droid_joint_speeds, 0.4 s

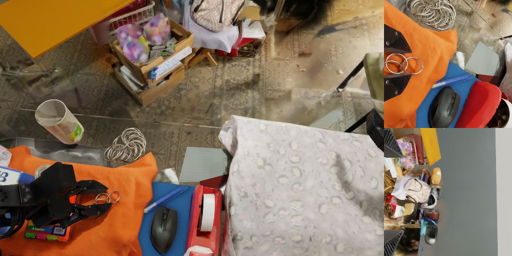R joints 0 -11 -32 -146 -4 66 45, 482 -336 250, 93 26 -26, 27 -96 1, 103. L joints 46 50 37 -152 12 53 -60, 265 261 71, 25 -49 -84, -89 -46 0, 34. Camera 169 40 750, 40 4 -91, 9 -100 0

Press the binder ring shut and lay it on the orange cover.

[0.00, 0.00, 0.00, 0.00, 0.00, 0.00, 0.00, 0.00, -0.06, 0.02, 0.13, -0.10, 0.08, 0.18, -0.10, 0.57]
